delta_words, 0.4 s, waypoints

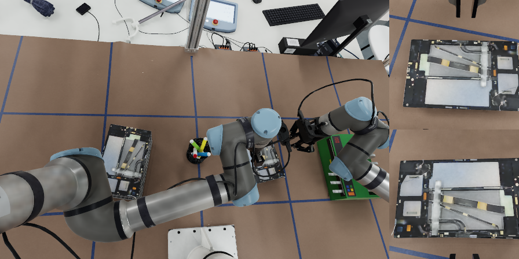R 541 847 309, -25 97 -6, -24 0 97, 24. L 351 815 262, 25 97 6, 24 0 -97, 88. Camera 980, 16 92 37, 99 -17 0

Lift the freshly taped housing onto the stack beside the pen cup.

R down 14 close 24 L down 24 tipaway 0
